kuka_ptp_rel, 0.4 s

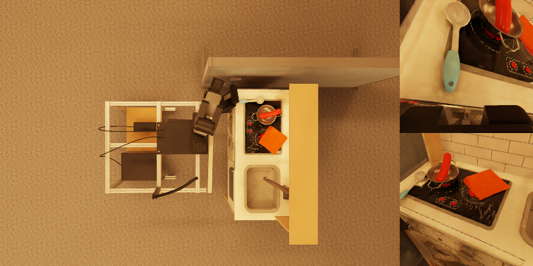R joints 70 93 23 -18 49 53, 152 110 -36, 72 -23 -65, 9 -90 42, 13. Camera -57 16 2009, 3 -1 -100, 100 0 3

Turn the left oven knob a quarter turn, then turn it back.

PTP_REL {A1 0.41, A2 2.43, A3 2.58, A4 -4.14, A5 0.92, A6 2.75}
GRIP(20.0)
